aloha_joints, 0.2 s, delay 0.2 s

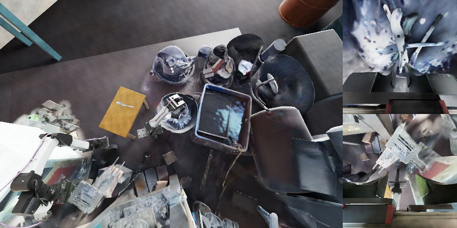R joints -10 86 111 -87 -4 -9, 276 -273 589, 48 -1 -88, -1 -100 0, 87. L joints 116 148 51 18 -9 -33, -132 491 42, -22 11 -97, 50 87 -2, 27. Camera 221 358 1477, -26 7 -96, 24 97 1
[2.019, 2.577, 0.885, 0.319, -0.156, -0.583, 0.31, -0.178, 1.492, 1.940, -1.526, -0.078, -0.153, 1.00]

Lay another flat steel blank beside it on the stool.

[2.018, 2.585, 0.889, 0.335, -0.157, -0.584, 0.29, -0.178, 1.492, 1.940, -1.526, -0.078, -0.153, 1.00]
